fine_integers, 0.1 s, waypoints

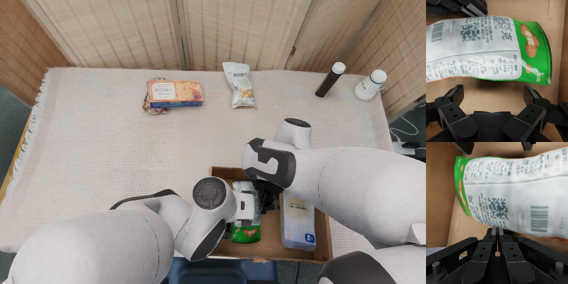R 337 -183 31, -56 14 -81, 82 17 -54, 1. L 313 -66 42, -3 -18 -98, -100 4 3, 85. Camera 232 -15 858, 38 0 -93, 2 -100 1
33715,-18322,3126,-16943,-19261,3759,116,31348,-6631,4179,20807,-21504,1571,8493

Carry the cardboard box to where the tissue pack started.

32656,-15846,3626,-16207,-19126,3138,9,30278,-3655,12179,20754,-21869,2089,8488
